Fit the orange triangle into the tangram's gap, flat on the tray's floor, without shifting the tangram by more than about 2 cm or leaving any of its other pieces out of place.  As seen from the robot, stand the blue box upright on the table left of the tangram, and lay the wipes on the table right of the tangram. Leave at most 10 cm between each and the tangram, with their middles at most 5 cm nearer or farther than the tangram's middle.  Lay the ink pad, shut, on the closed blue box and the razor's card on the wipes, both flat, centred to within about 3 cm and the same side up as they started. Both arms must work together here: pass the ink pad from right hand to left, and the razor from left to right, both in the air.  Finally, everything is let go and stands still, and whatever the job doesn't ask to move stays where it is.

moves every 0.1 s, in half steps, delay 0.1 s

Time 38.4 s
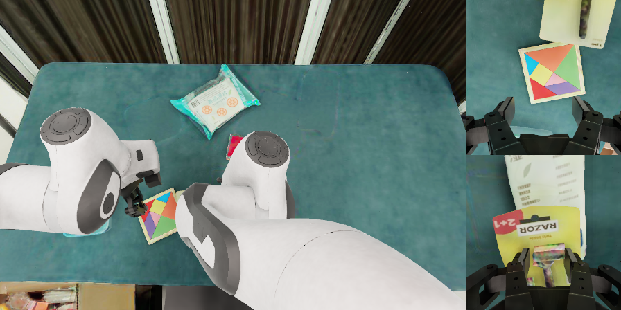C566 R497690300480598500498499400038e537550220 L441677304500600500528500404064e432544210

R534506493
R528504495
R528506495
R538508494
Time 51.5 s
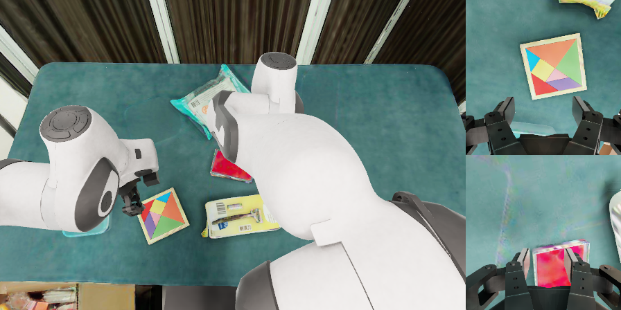C566 R513701339493598484475482405052e527573250 L441677304501600500528500404064e432544210

R489498485497502503537
R488498483496502501528
R489498485496502501520
R487498485497502503511
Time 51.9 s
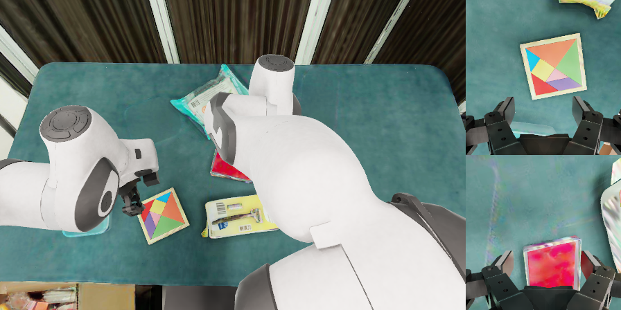C566 R511701336492598481474480405082e526573249 L441677304501600500528500404064e432544210

R489498487497502503500
R492498488
R494496494
R497496497
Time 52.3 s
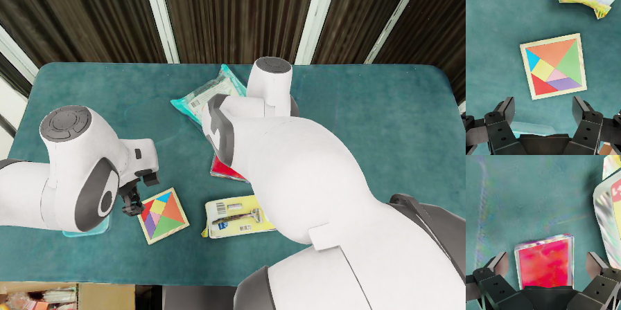C566 R510701334491598480474478406085e526572249 L441677304501600500528500404064e432544210

R497496497
R497496497
R497496499
R497496499
R499496498
R499496498
R497496499
R497496499
R499496498
R497496499
R497496499
R499496498
R497496499
R497496499
R499496498
R499496498
R497496499
R497496499
R497496499
R497496499
R497496499
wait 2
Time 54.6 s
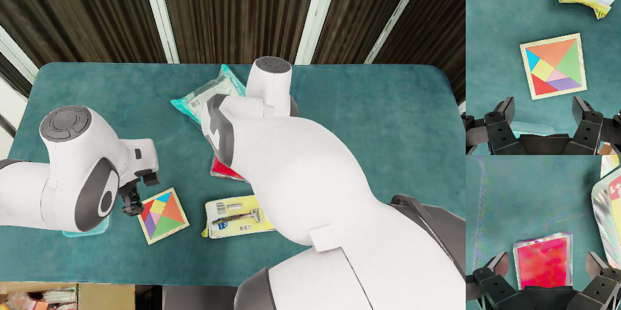C566 R509701334491598480474478406085e526572249 L441677304501600500528500404064e432544210

hold
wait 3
R497522503498494501500
R496538506498488501500
R496536508500490500500
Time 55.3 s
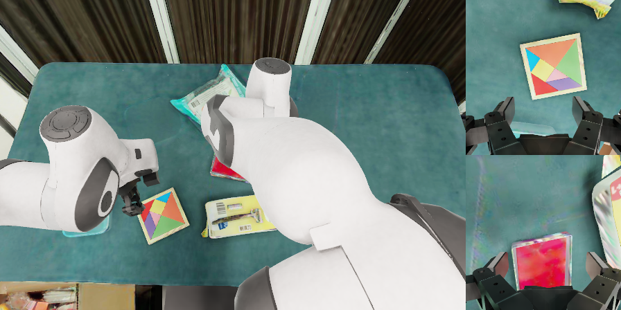C566 R509705334491597479478477405085e526573250 L441677304501600500528500404064e432544210

R498526507
R499518503
R500516500
R501516502
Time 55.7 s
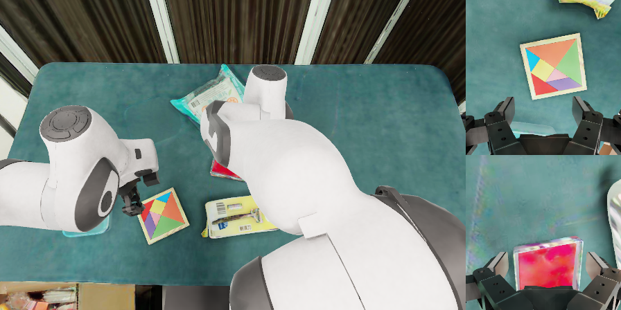C566 R509709335492597479479478405085e525576252 L441677304501600500528500404064e432544210

R499508503
R499508498
R497508492
R497504491
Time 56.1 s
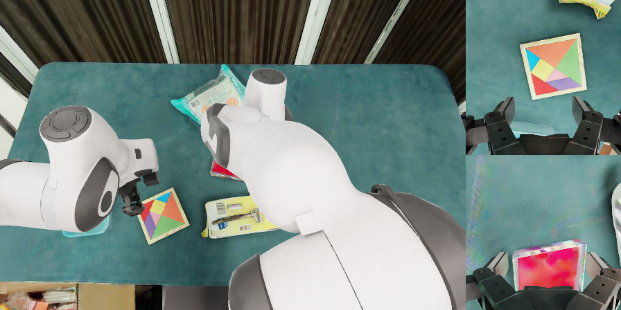C566 R508711334492597479480478405085e525577253 L441677304501600500528500404064e432544210

R498500488
R499502492508500497500
R499506498515500495500
R499508498517500494500
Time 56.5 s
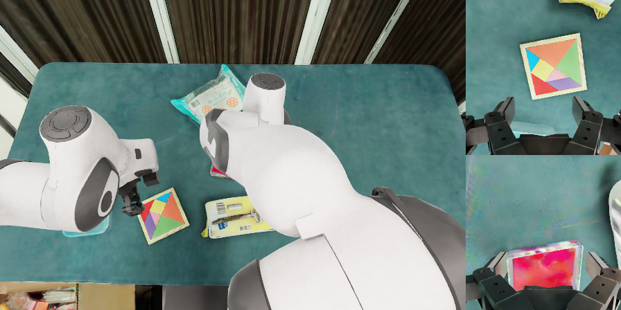C566 R508711333493599485479483404085e524576251 L441677304501600500528500404064e432544210

R501506497513500496500
R503502501508500499500
R503502501506502498500
hold
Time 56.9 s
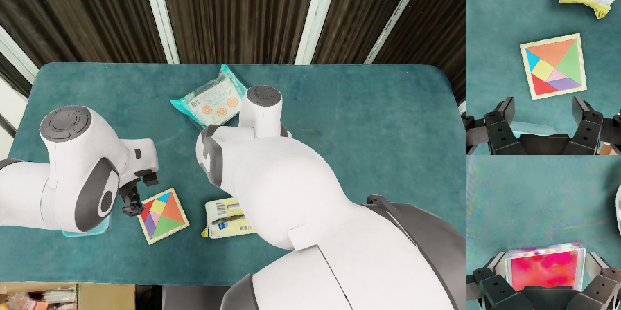C566 R508712333494600492479491403085e523574249 L441677304501600500528500404064e432544210

hold
hold
R503498503
hold
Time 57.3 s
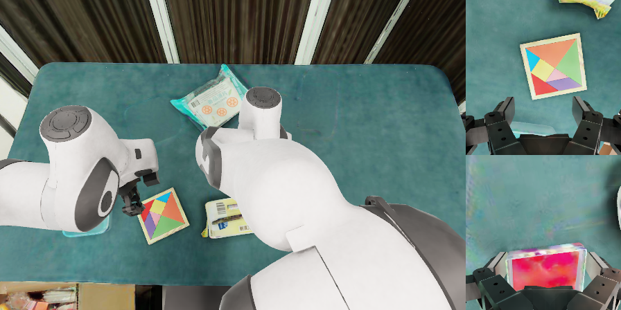C566 R508712333495600492478491403085e523574249 L441677304501600500528500404064e432544210

hold
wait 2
R500500500500498500460
R500500500500498500460
R500502500498500501460
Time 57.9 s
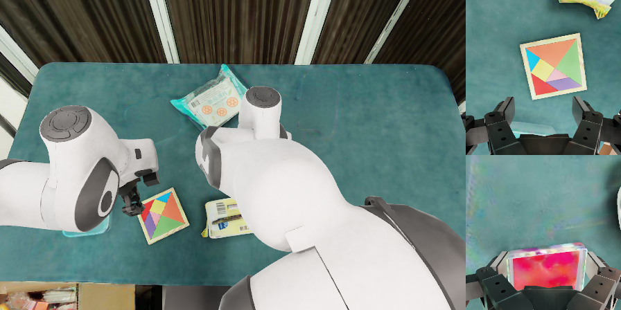C566 R508712333495600492479491403080e523574249 L441677304501600500528500404064e432544210

R500502500498500501460
R500502500500500500460
R500502500500500500460
hold
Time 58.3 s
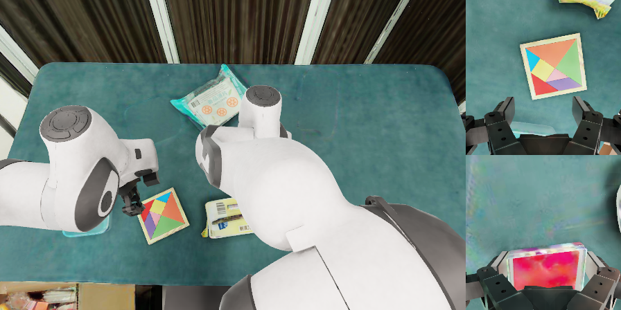C566 R508712333495600492479491403080e523573248 L441677304501600500528500404064e432544210

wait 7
R502472499
R502442499
R500424500
R499422496
R501432496
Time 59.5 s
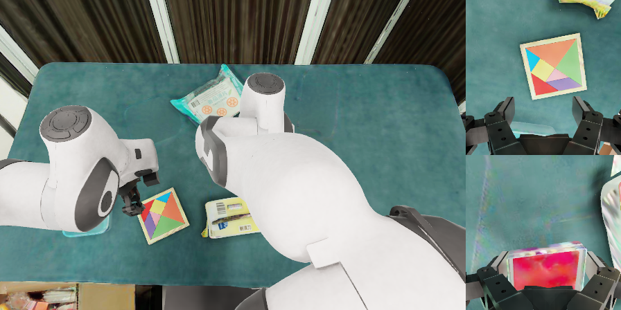C566 R508700333494599491479490403080e526568244 L441677304501600500528500404064e432544210

R501434497
R487446481
R475462464502498499490
R462482449502496499490 L514500504498510488521
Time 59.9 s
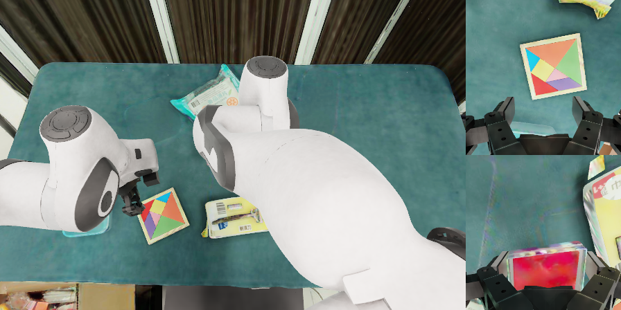C566 R505689330495599491480490403080e529562238 L441677304501600500528500404064e432544211

R462490449503496501490 L529498505494518477521
R465498451501496502490 L536498507492522469518
R463498451502496499490 L533498510491522472509
R460496450502496499490 L535498510489522472500
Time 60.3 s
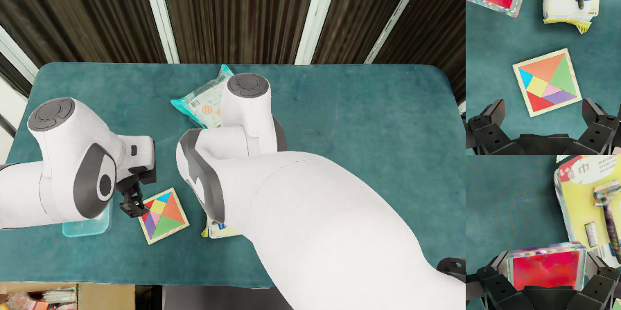C566 R496689318495599491483490402080e529558232 L448676304521597492510490401085e432544215

R462494449 L535498510487522473500
R468496454501496502490 L535500510487520475500
R473496463 L530502507491516480500
R478496471 L525502506492512484500
